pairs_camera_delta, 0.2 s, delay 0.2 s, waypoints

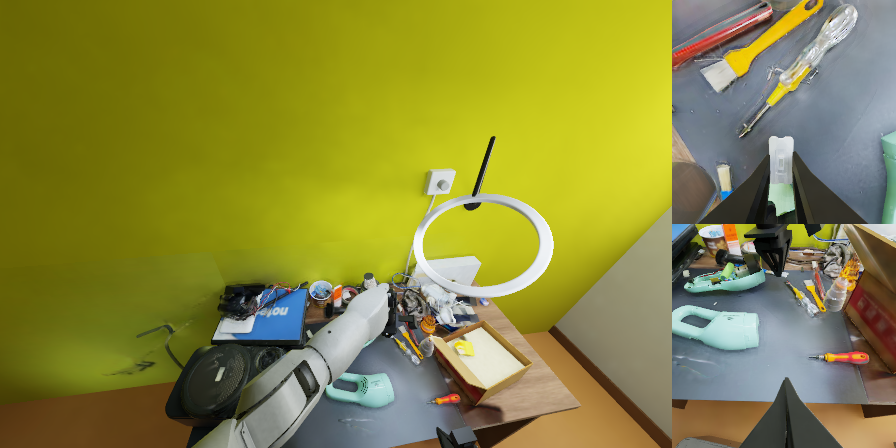R 260 526 539, -14 -6 99, 99 -10 13, 0. L 197 418 825, 17 84 52, -22 55 -81, 18. Base. Camera 870, 0 -83 -56

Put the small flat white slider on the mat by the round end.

R: position x=+0 y=+0 z=+0 rotation rx=-0.3 ry=+0.1 rz=+0.0 | L: position x=+1 y=+25 z=+14 rotation rx=-1.6 ry=+0.5 rz=+0.3 grip=-5 | base forward=+0 left=+0 turn_left=+0.0
